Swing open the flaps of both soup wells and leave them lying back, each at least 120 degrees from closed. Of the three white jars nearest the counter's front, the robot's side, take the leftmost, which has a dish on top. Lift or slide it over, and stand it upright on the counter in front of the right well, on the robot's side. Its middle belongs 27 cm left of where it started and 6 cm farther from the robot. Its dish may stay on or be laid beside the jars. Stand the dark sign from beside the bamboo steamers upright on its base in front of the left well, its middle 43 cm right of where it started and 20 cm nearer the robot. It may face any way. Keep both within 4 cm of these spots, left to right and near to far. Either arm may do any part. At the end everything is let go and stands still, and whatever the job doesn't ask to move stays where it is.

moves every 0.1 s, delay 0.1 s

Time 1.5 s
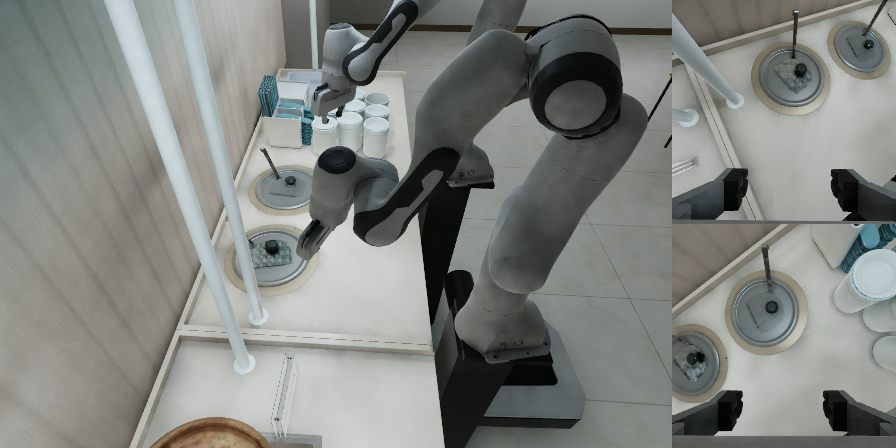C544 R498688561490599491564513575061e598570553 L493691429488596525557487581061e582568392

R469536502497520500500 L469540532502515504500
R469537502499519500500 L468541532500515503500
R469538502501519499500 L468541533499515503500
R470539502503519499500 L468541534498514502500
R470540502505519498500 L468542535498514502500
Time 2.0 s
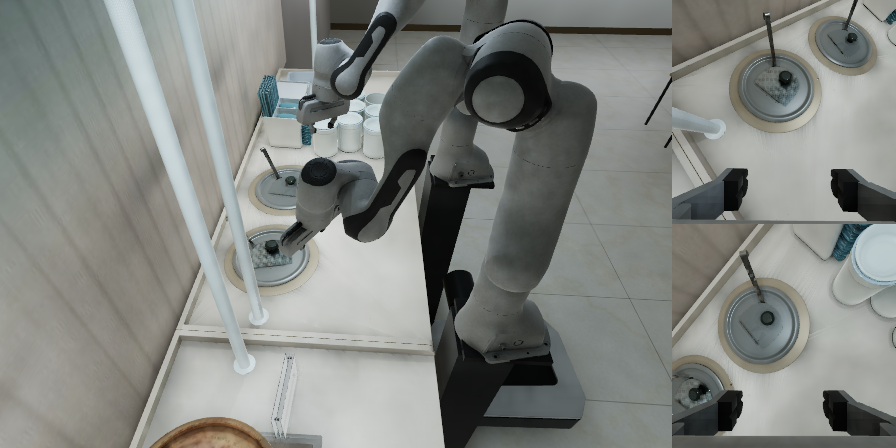C544 R489699562488599493580514558061e582573554 L484702439489595528571488569061e565574402

R470540502505518498500 L467542535498514502500
R470540501506518498500 L467542534498514503500
R470541502506518498500 L467542534498514503500
R471541503506518499500 L467542533498514503500
R471541503506518499500 L466542532498514502500
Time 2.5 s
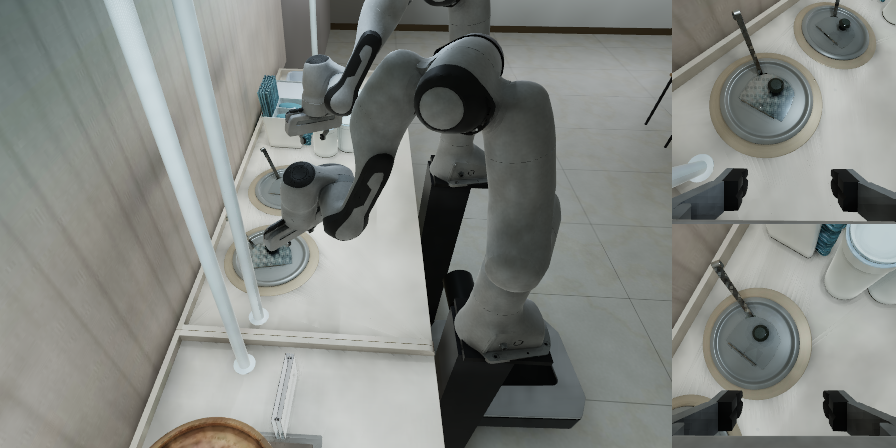C544 R481711563491600502592508539061e567579554 L474714451492596528582491556061e552583412

R471542503506518499500 L466542532497514502500
R471541503507518499500 L466542532497515502500
R471541503507517499500 L467542533497515502500
R471542504507517499500 L468542534498516502500
R471542504507517498500 L468542535498516501500
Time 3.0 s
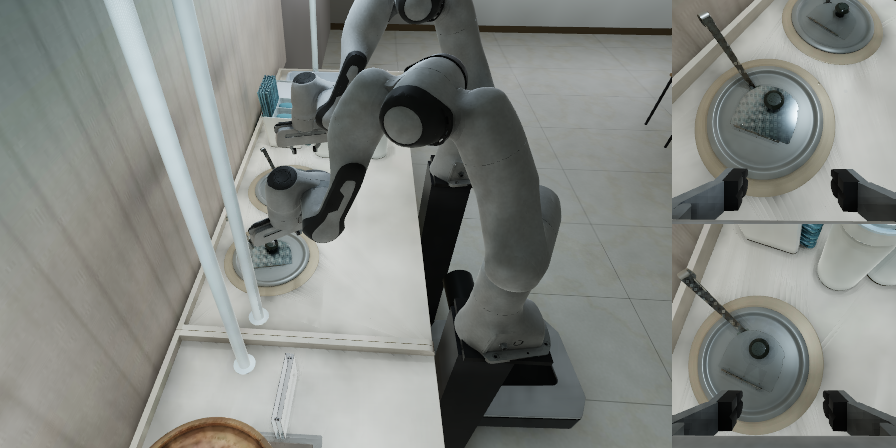C544 R474721563494599508598504520061e555587551 L465724460492596526590495543061e541593418

R471542505508517498500 L468542535498516501500
R472541505508517498500 L468541534498516501500
R474539504508517497500 L470539532498515501500
R477535504507515497500 L473536528498513500500
R480530503506513497500 L476532524498511500500
